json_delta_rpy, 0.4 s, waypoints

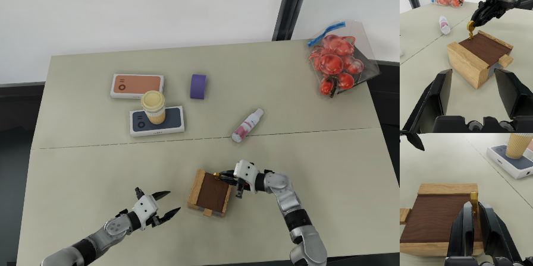R 365 -46 101, 25 91 -34, 97 -26 1, 7. L 286 91 113, 53 -79 -30, -83 -56 -1, 49. Camera 48 -8 1058, 43 3 -90, 3 -100 -2

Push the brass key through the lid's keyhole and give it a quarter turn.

{"right": {"position": {"x": 1.3, "y": -0.8, "z": -8.5}, "rotation": {"roll": -0.2, "pitch": -0.1, "yaw": 0.0}, "grip": 0.00}, "left": {"position": {"x": 0.1, "y": 0.1, "z": 0.1}, "rotation": {"roll": 0.0, "pitch": 0.0, "yaw": -0.1}, "grip": 0.61}}
